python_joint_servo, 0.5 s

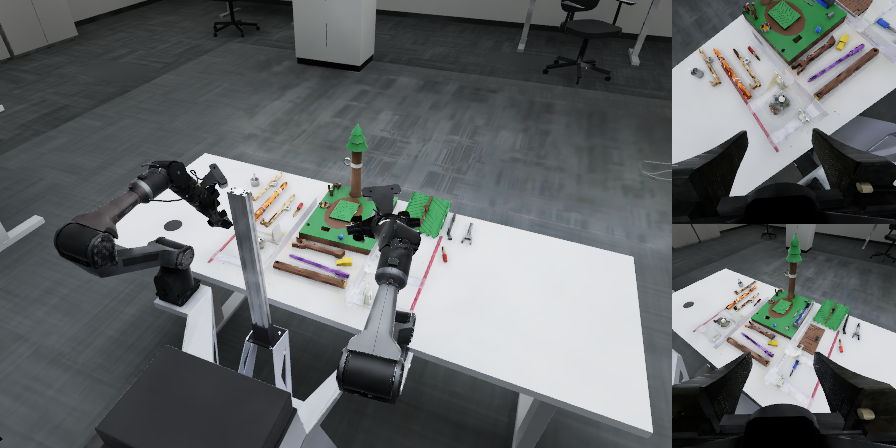R joints 7 28 -33 29 50 -34, 166 -195 281, 69 42 -59, 53 -85 1, 80. L joints 1 35 -30 -14 59 38, 159 247 192, 50 -15 -85, -56 -81 -18, 83. Camera -614 -423 926, 72 31 -62, 38 -92 -1
right.servo_j([0.118, 0.489, -0.579, 0.503, 0.869, -0.591])
right.gripper.move(0.080)
left.servo_j([0.016, 0.615, -0.529, -0.242, 1.032, 0.668])
left.gripper.move(0.083)

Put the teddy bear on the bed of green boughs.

right.servo_j([0.164, 1.105, -0.731, 1.103, 0.576, -1.328])
right.gripper.move(0.062)
left.servo_j([0.093, 1.460, -0.631, -0.563, 0.763, 1.590])
left.gripper.move(0.067)
